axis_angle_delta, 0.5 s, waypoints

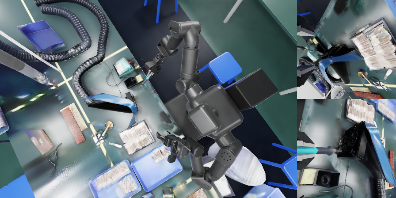R 124 -460 225, 62 16 -77, 16 -98 -8, 15. L 277 -48 311, 21 -68 -70, 78 -32 54, 58. Camera 341 -102 1505, -9 -16 -98, -85 52 0

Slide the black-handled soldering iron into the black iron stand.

right position: -4.1 -8.3 -3.1; rotation: -0.33 0.43 -0.84 13.7; gripper: 0.0
left position: 0.0 0.0 0.0; rotation: 0.79 -0.62 0.04 0.1; gripper: 5.9
